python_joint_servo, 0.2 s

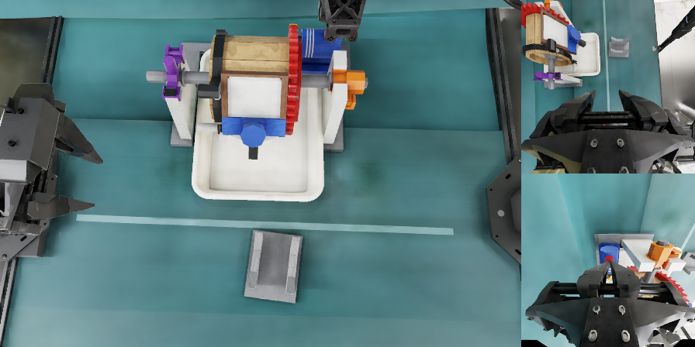R joints -37 22 -13 0 81 143, 276 -98 152, -2 -2 -100, -100 1 2, 0. L joints -10 -44 41 6 58 -9, -23 219 253, 0 -58 -82, -100 4 -2, 51. Camera -176 0 785, 30 2 -95, 3 -100 -1
right.servo_j([-0.641, 0.392, -0.223, 0.006, 1.405, 2.489])
right.gripper.move(0.000)
left.servo_j([-0.178, -0.770, 0.721, 0.105, 1.020, -0.165])
left.gripper.move(0.051)

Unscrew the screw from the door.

right.servo_j([-0.640, 0.375, -0.237, 0.006, 1.417, 2.490])
